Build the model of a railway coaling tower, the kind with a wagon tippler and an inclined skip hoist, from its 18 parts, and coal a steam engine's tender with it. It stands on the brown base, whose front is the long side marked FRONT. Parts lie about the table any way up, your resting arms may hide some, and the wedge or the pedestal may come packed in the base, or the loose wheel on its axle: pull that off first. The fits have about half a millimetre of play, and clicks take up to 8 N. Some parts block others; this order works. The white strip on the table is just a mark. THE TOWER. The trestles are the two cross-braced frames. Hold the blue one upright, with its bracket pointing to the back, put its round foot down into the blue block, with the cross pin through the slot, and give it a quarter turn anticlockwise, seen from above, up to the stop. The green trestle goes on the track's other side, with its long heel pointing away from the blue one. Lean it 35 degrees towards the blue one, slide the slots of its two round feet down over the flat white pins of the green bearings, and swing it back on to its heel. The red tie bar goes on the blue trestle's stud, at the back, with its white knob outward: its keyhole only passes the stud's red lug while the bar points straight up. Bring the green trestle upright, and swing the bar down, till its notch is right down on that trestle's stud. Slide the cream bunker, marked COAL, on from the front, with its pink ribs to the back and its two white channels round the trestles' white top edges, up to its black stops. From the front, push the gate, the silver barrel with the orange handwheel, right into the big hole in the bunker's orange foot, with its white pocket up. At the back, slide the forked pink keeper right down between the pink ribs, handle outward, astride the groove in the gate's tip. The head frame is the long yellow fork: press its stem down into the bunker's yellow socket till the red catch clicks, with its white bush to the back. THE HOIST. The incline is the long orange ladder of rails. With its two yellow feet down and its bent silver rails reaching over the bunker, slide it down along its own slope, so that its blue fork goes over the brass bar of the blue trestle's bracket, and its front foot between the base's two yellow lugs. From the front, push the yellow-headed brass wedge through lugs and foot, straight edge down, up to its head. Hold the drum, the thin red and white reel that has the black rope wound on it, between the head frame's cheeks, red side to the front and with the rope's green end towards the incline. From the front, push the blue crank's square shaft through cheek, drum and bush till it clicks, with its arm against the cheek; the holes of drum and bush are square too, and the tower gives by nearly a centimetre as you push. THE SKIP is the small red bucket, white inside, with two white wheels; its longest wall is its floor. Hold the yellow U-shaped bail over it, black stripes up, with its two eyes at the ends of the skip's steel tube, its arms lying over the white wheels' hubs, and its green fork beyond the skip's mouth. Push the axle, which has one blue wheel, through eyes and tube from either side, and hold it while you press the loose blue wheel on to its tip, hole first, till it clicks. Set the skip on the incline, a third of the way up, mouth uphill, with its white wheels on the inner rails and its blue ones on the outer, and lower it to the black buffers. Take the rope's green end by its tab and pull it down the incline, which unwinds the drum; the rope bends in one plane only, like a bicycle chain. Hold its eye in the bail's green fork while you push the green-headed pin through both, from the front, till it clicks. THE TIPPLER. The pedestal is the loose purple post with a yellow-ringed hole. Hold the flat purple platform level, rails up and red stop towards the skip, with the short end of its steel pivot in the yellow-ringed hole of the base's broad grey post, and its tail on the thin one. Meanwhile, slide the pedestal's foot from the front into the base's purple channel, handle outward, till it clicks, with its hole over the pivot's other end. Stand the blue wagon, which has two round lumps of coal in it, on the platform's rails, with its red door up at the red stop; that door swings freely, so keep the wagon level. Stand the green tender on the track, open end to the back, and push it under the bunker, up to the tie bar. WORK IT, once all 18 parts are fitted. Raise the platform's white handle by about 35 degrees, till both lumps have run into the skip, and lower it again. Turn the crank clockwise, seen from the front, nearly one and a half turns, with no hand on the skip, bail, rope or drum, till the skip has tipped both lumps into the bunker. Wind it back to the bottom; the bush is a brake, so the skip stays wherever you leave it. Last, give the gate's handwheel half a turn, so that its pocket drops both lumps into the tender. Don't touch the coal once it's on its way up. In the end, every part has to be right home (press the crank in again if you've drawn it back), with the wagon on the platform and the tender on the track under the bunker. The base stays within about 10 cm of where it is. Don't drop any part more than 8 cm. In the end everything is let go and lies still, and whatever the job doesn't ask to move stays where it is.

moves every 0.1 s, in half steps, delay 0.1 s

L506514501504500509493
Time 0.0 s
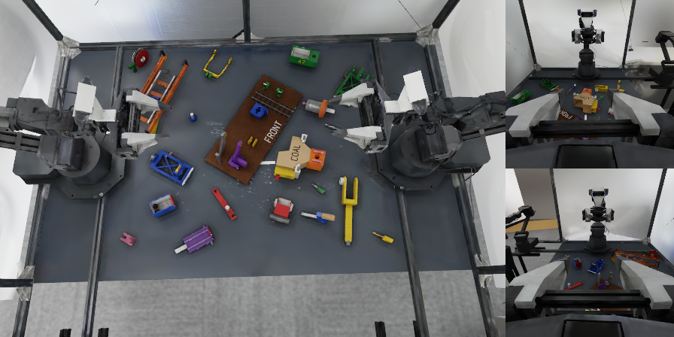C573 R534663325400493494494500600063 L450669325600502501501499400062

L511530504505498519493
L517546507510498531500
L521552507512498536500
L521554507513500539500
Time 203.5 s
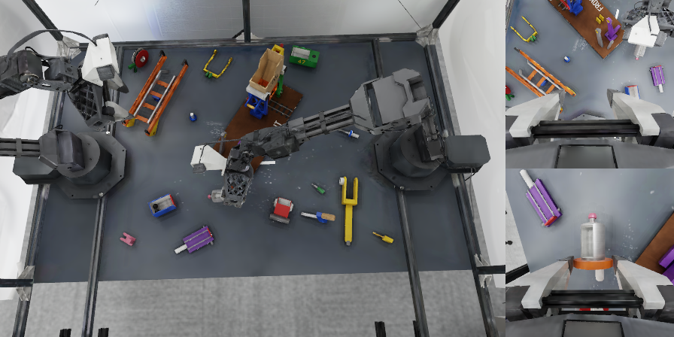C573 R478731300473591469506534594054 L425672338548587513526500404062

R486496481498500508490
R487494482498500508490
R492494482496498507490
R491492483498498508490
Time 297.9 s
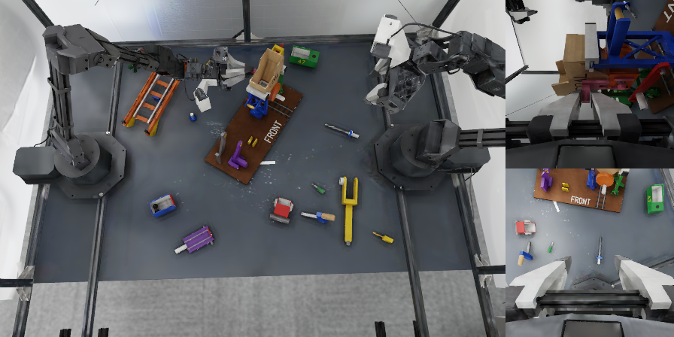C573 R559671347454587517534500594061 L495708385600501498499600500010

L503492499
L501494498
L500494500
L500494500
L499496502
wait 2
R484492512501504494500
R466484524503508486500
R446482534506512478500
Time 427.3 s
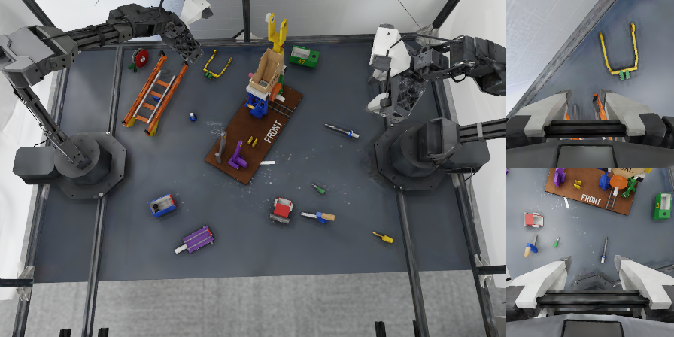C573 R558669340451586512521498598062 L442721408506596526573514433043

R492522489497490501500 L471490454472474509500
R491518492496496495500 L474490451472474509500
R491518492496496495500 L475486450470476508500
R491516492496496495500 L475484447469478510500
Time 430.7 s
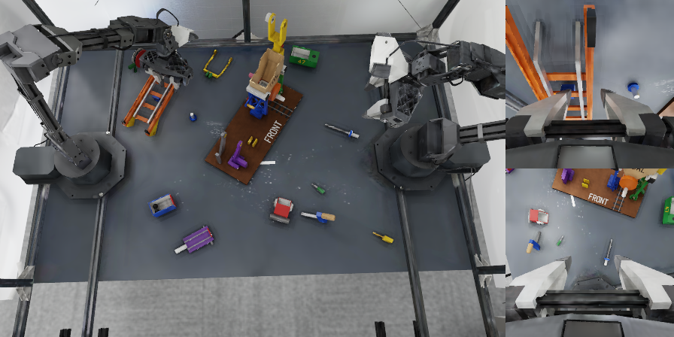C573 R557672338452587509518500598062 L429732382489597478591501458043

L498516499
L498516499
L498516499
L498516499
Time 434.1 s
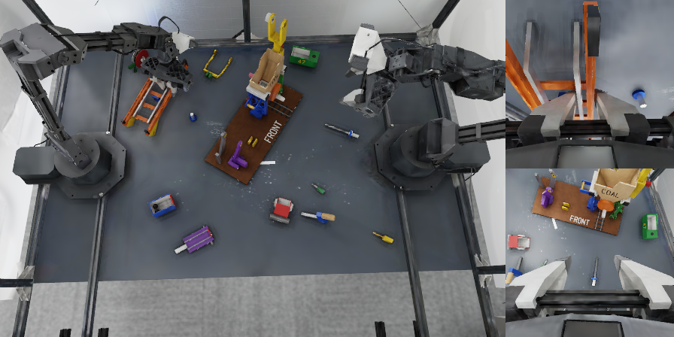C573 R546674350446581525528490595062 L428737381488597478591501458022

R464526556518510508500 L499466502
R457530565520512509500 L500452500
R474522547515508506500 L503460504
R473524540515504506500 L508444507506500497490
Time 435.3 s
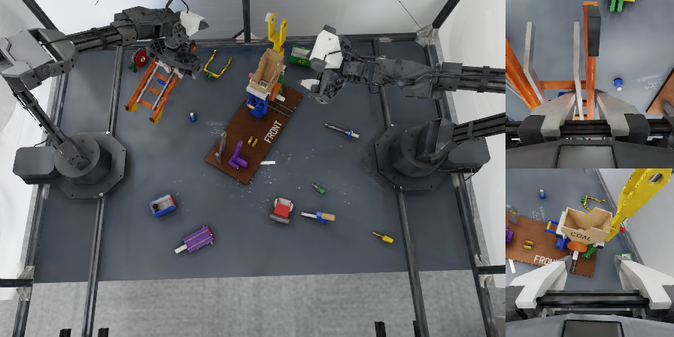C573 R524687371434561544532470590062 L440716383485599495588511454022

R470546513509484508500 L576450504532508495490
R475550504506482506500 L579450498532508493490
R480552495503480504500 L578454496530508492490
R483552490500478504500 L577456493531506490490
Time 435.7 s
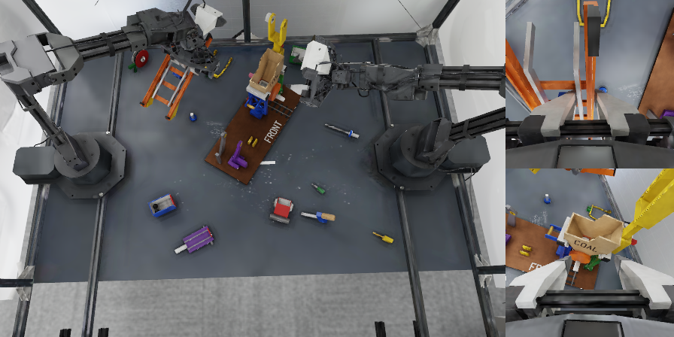C573 R518696371427556538523467592062 L453709383488598513587516453022

R492538493500484504500 L555468496523504492490
R498538487497484505500 L556466490521506491490
R498546478494482503500 L561462489522504489490
R495552472491480504500 L572456483524504486490
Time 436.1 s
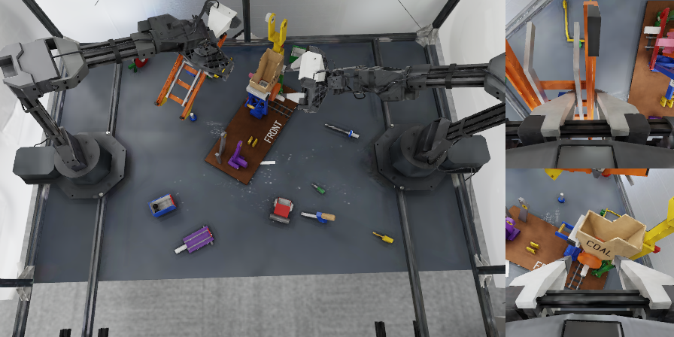C573 R515703369421555527512470595062 L463704381493596525587518454022

R499538481492486502500 L557464484518506487490
R506536478490486501500 L556464478518506487490
R511540472488484500500 L560458479520504484490
R512546466486480501500 L567452475522504480490
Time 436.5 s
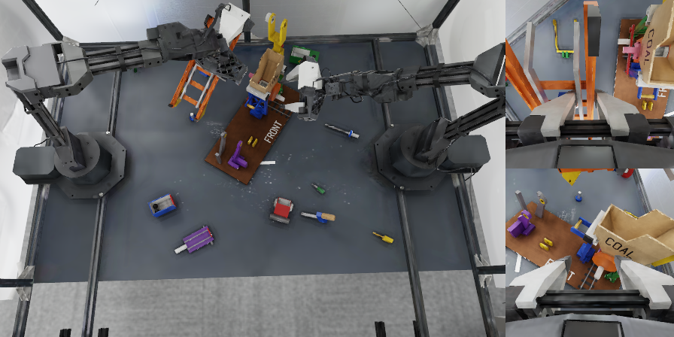C573 R513710364418556515502475597062 L473699377500594535587517453022

R511534472488486500500 L552462476518506485490
R514530471487486499500 L552462472518506485490
R517532466484484500500 L556458469517504482490
R522538460481482501500 L563452464519506478490
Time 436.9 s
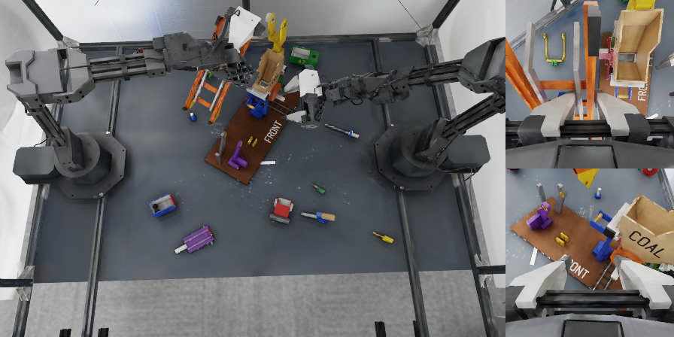C573 R514716358417556502491483598062 L482694372509590543587514453022

R519526470487488499500 L549460470516506484490
R520520477487492499500 L550460464514506483490
R519518478487494499500 L554460461513504480490
R521520475487492499500 L559454455516506475490
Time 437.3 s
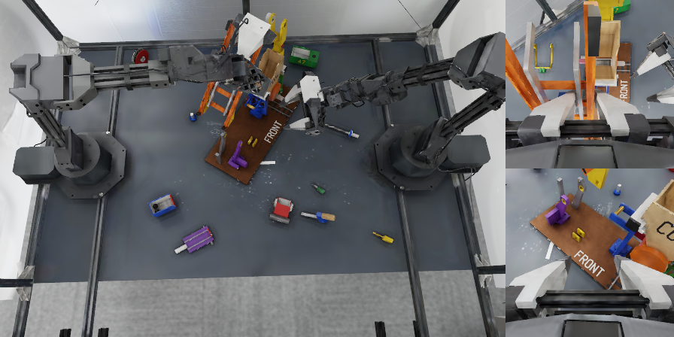C573 R515720353418556490483491598062 L491689366518585549587509451022

R517514482491494500500 L546462464513506480490
R515506490494498499500 L536498468512506484490
R513502498 L533530475511504485490
R512502500 L524540481509504489490
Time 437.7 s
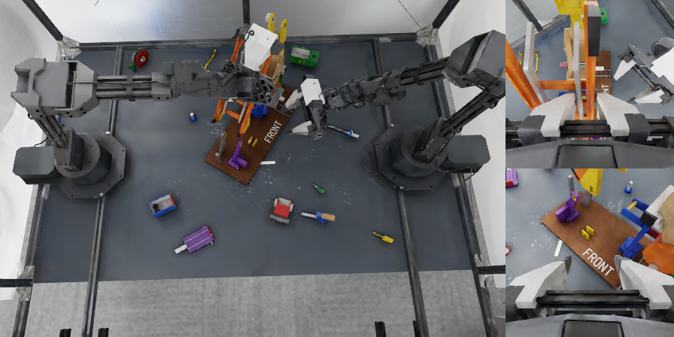C573 R516722350418556486479495598062 L498688359528580553586503450022

R511500501 L514546492506504494490
R511500501 L508542498504504497490
R509498500 L503540506
R504496500 L501534507
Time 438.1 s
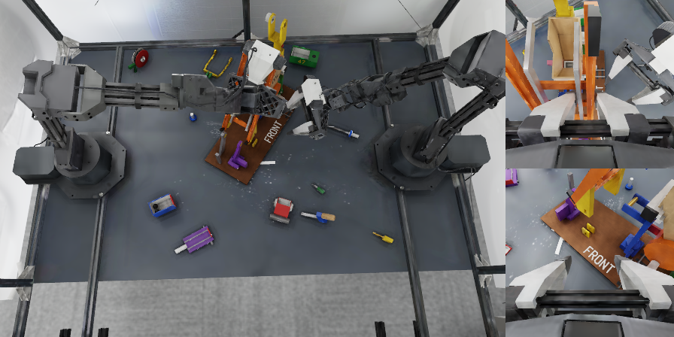C573 R517723350419556486480496598062 L501697357531579553586501448022

R503494499 L499526506
R502496501 L498516508
L497512510
L497510510
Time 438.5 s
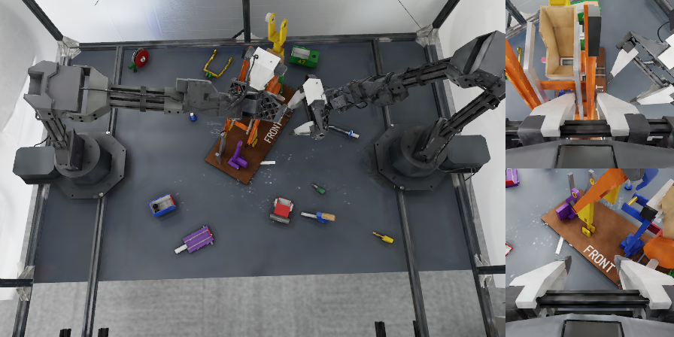C573 R517722350418556486480496598062 L502702357532579553585501448022

L496512511
L497512510
L498514512
L499508511
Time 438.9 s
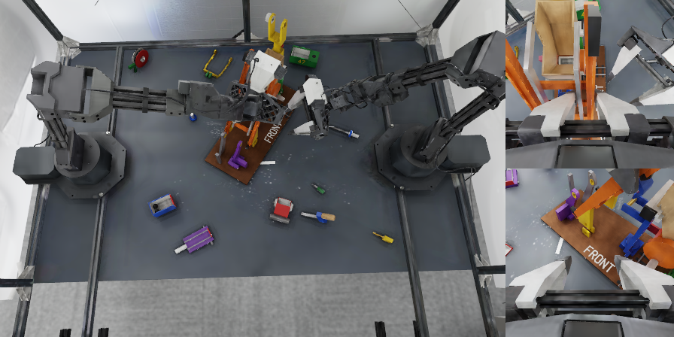C573 R517722350418556486480496598062 L502704357532579553585501448022

L496500511
L494496510
L494496510
L495496509
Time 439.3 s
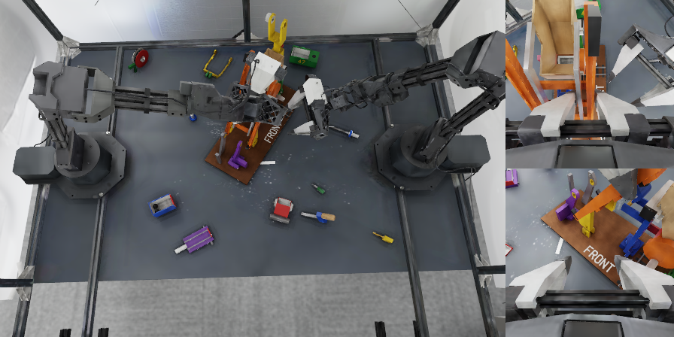C573 R517722350418556486480496598062 L502705358532579553585501448022

L495494509
L496494507
L498492503
L499492502
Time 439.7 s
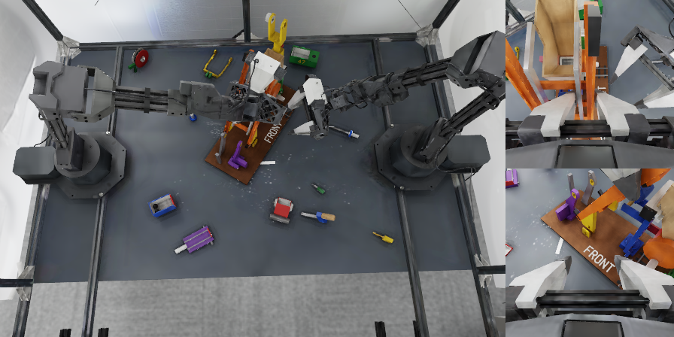C573 R517722350418556486480496598062 L502706359531578554585502448022

L500492500
L500494500
L500492500
L500492500
L500494500
hold
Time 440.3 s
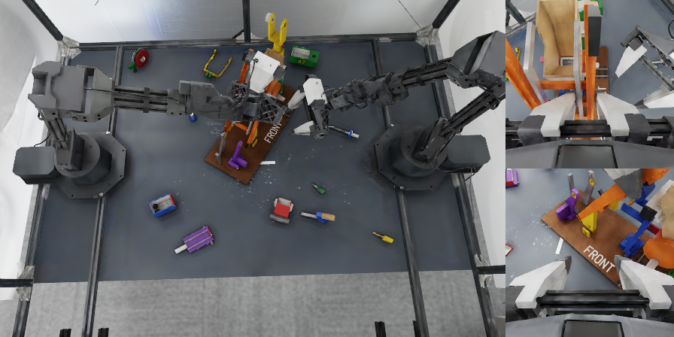C573 R517722350418556486480496598062 L501705359531578554585502448022

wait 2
L500504500
L502512501
L502512501
L502510501
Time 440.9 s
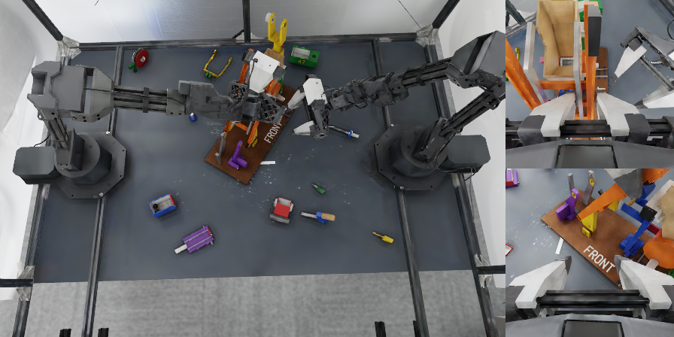C573 R517722350418556486480496598062 L502705359532578554585501448022

L500508500
L500508500
L500510500
L500508500
L499508502
L500508500
L500508500
L500506500
L500506500
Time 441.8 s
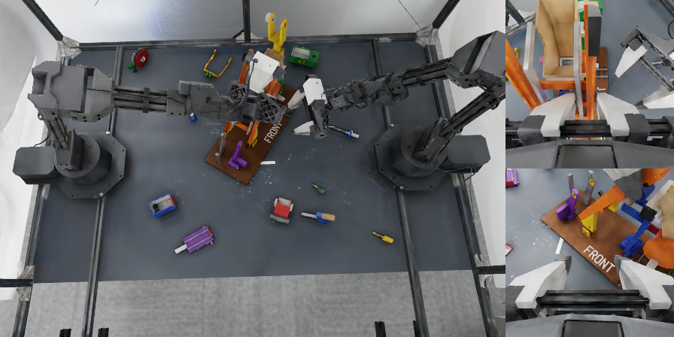C573 R517722350418556486480496598062 L502706359532578554585501448022

hold
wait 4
L500504500
L499506502
L499504502
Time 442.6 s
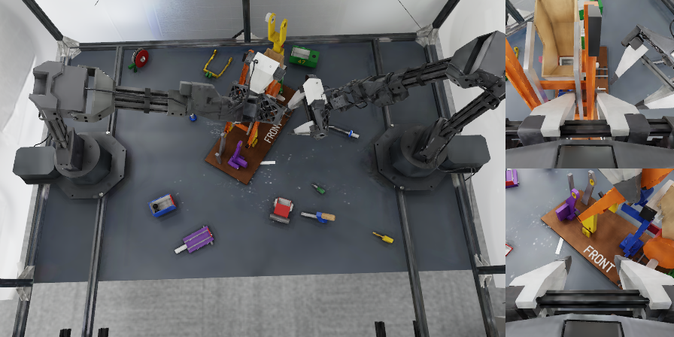C573 R517722350418556486480496598062 L502707359532578554585501448022

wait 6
L500500500
hold
hold
hold
hold
L501502498
L501504498
L500506500
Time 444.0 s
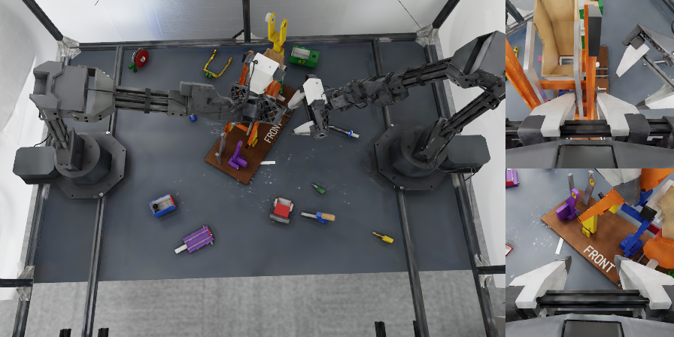C573 R517722350418556486480496598062 L502707359532578554585501448022

L500506500
L501504498
L499506502
L500506500
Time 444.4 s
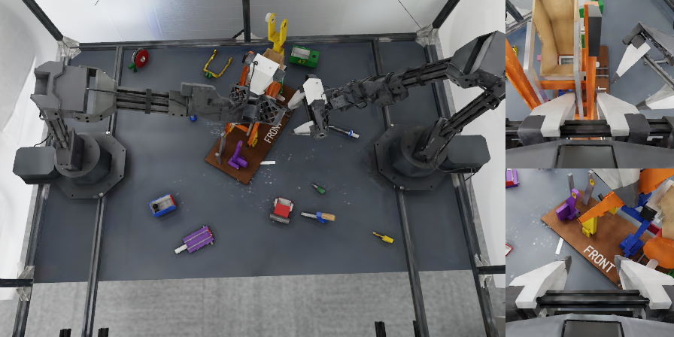C573 R517722350418556486480496598062 L502708359532578554585501448022

L500508500
L500506500
L501504498
hold
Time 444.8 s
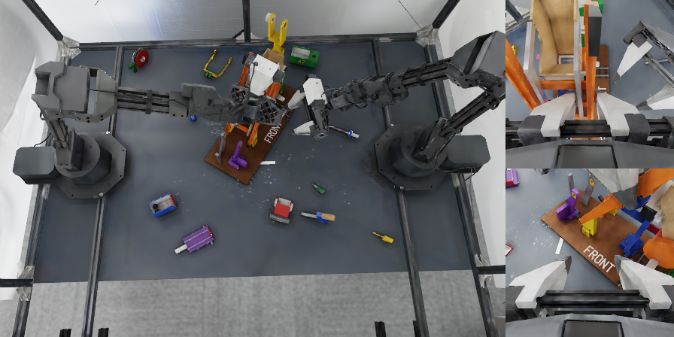C573 R517722350418556486480496598062 L502709359532578554585501448022

hold
hold
hold
L500500500501500498490
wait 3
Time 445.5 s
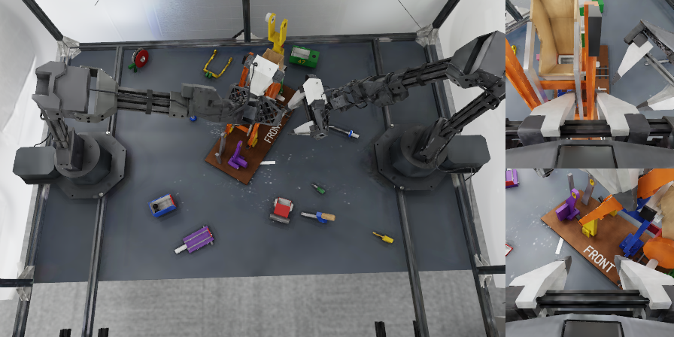C573 R517722350418556486480496598062 L502709359532577555586501448022

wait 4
L499496497
hold
hold
hold
L500498500
L499500497
hold
L497502496
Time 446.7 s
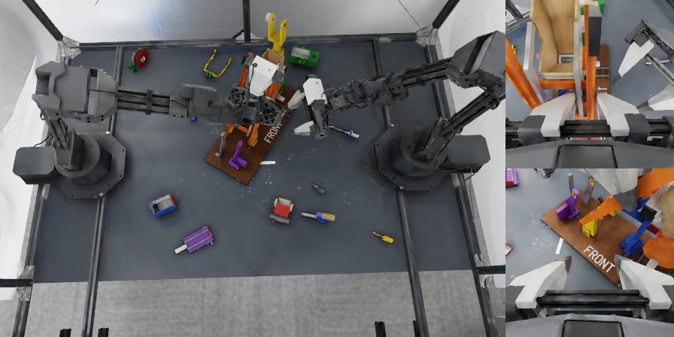C573 R517722350418556486480496598062 L501710359532577555586501449022

L498502495
L497502496
L498502495
L498504495
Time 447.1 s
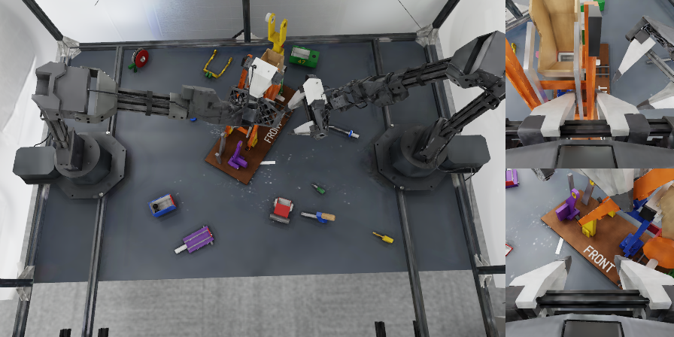C573 R517722350418556486480496598062 L501710358532577555586501449022

L497506494
L497506496
L496510495
L494510494
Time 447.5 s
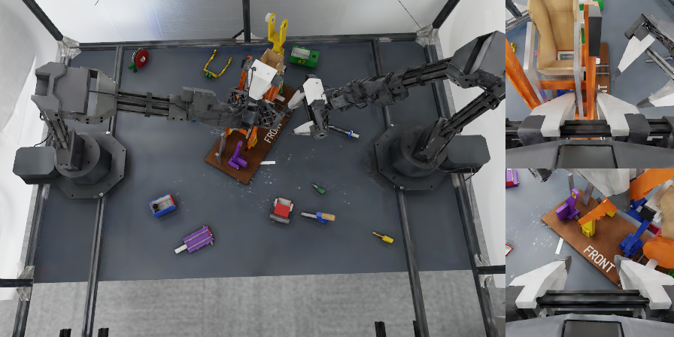C573 R517722350418556486480496598062 L501711358532577555586501448022

L495512493
L496508495
L499504497
L499504497
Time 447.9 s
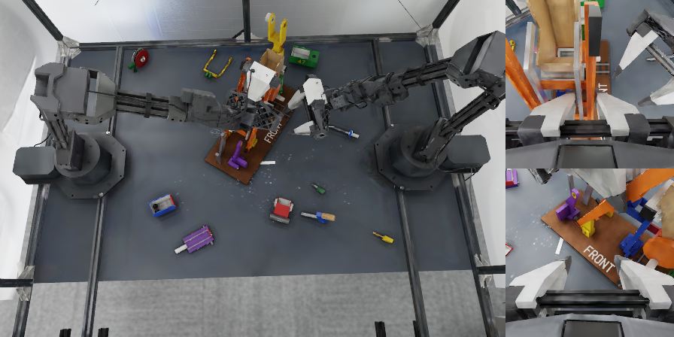C573 R517722350418556486480496598062 L500712357532577555586501449022

hold
L498504499
L498504499
hold
hold
hold
L499502497
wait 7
L501502498500502500527
L501502498500500500527
L503500499500500500522
L504496500501500498505
L504496500
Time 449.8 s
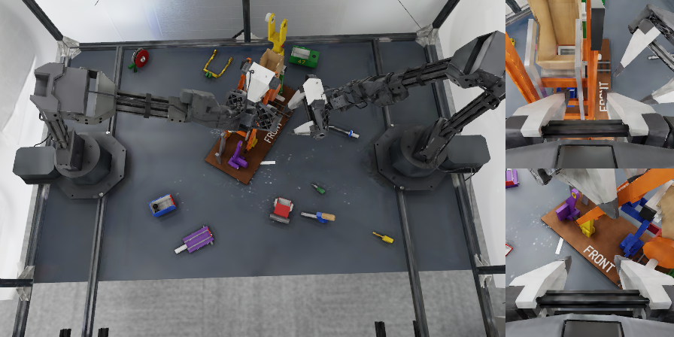C573 R517722350418556486480496598062 L500713357532577555586501449048

L503498502
L503496502
hold
L503496502
hold
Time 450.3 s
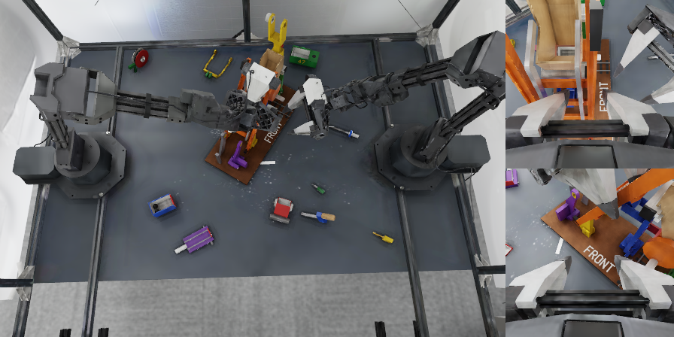C573 R517722350418556486480496598062 L500712357532577555586501448048

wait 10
L492486486
L483468477
L469448469498506503500
L455430470497510505500
L445430476496510507500
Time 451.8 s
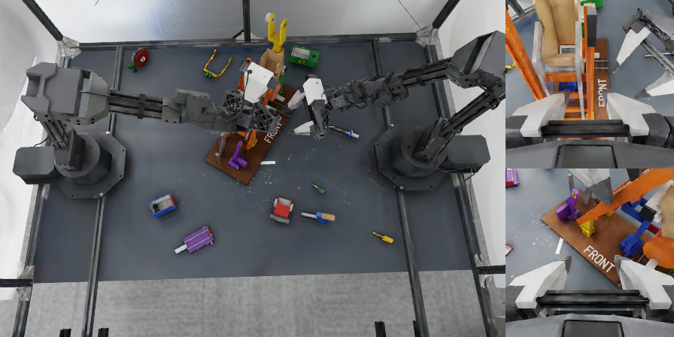C573 R517722350418556486480496598062 L497705353533578554584502446048

L458458486497506505500
R491500488499504497500 L452464487496510507500
R481500476497506494500 L442462486496514511500
R475498463496506491500 L431450484494516510500
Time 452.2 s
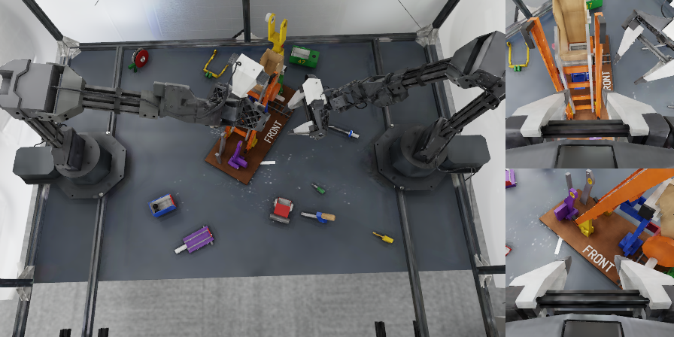C573 R517723349419558487483497598062 L489696351533580551581504441048

R478492474497504496500 L450466488496512507500
R474486465496508495470 L448472487496512507500
R468484450493512492470 L435472484494516510500
R464484429491512488483 L427462482492520509500
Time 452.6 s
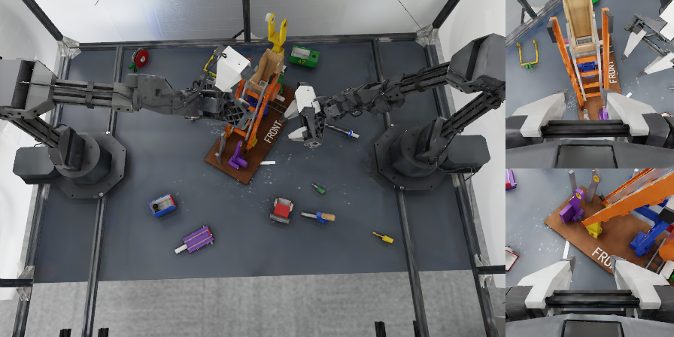C573 R513723343423563490488502599034 L481688348534582546575506434048

R471484449494506494500 L448478487493514508500
R480482450496508495500 L446482486494514506500
R482480442492514493500 L435482484495518509500
R480476420490514490500 L424476480494522510500
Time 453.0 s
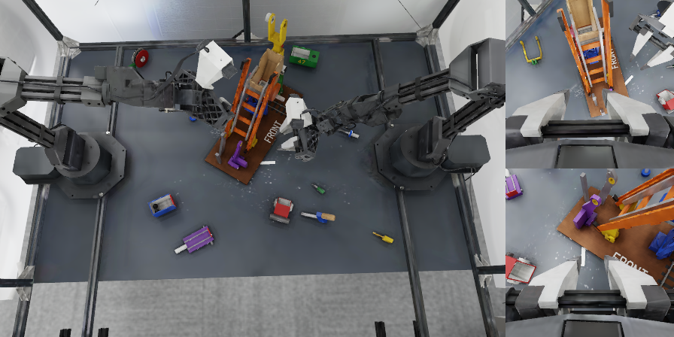C573 R510722333426567492495507600033 L471682345537584539566506425048

R485480441494508494500 L445488488493516508500
R493480443494508494500 L446494486494516506500
R498476437491514495500 L437494481493520508500
R503476417491514492500 L428490478493524508500
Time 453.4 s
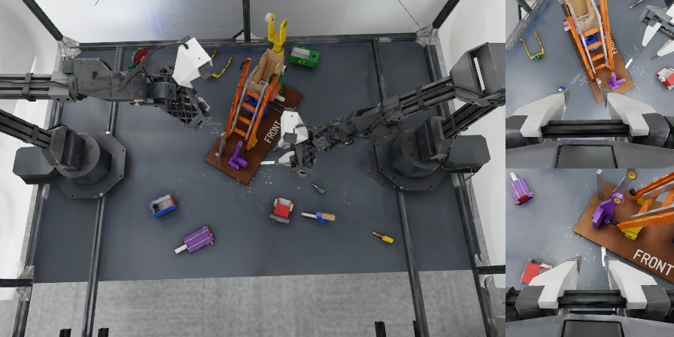C573 R510721322431572494504513599033 L461677341539586532556505418048

R500478438495506497500 L449498485494516506500
R505478441497504498500 L451502484494518506500
R513476441494510494500 L445506479494522506500
R519474421492510493500 L437502474494526506500
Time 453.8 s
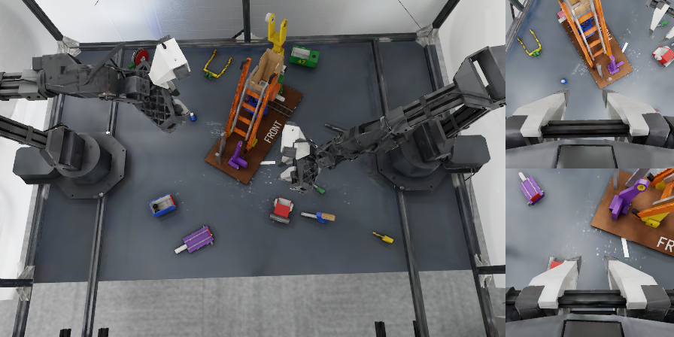C573 R512720311435576495512517598033 L452673338542587525544504411048

R513478441495506497500 L455508482494518506500
R519478446496506495500 L458512481497518505500
R525478443495508493500 L453512478497522505500
R536476428491510491500 L446510474495526504500
